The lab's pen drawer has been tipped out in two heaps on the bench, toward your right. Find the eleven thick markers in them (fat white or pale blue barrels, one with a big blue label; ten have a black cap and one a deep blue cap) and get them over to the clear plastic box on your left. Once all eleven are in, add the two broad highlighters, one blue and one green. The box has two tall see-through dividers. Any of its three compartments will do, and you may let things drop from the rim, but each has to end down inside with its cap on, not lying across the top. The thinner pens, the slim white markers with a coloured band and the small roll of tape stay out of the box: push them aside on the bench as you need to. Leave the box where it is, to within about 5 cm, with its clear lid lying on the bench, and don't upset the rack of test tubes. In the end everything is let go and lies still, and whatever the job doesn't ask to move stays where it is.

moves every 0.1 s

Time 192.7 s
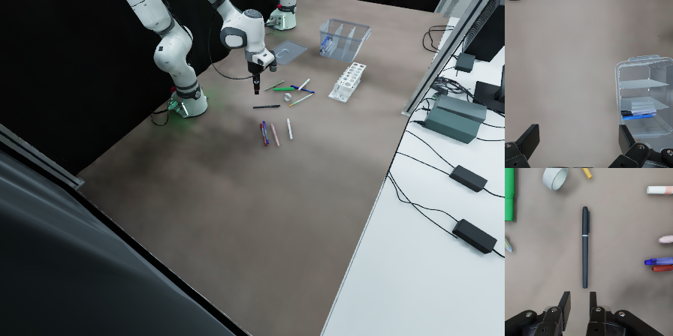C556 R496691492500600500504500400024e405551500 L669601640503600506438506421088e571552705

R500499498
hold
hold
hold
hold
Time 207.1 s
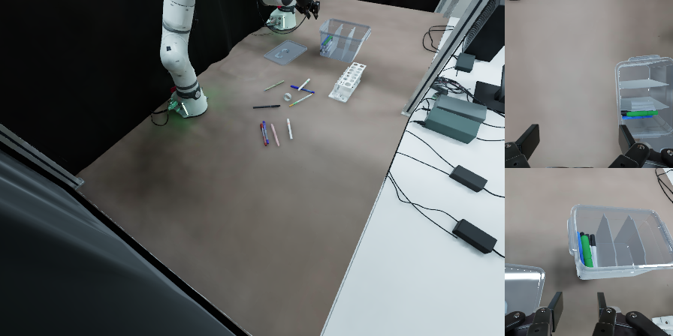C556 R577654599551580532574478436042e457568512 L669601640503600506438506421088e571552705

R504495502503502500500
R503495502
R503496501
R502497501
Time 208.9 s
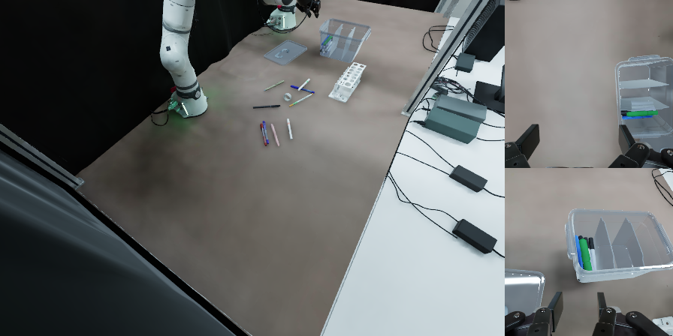C556 R578653599552579533573479435042e457568511 L669601640503600506438506421088e571552705

hold
hold
hold
hold
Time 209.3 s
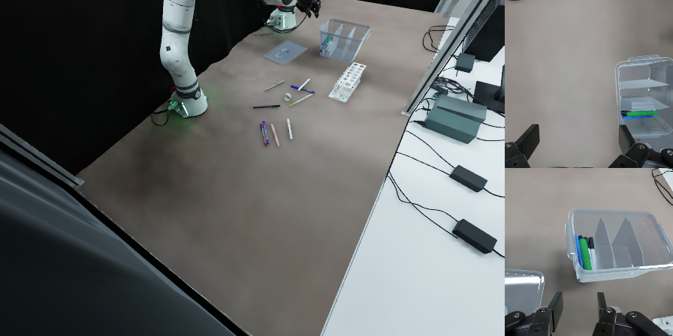C556 R578653599552579532573479435042e457568511 L669601640503600506438506421088e571552705

done
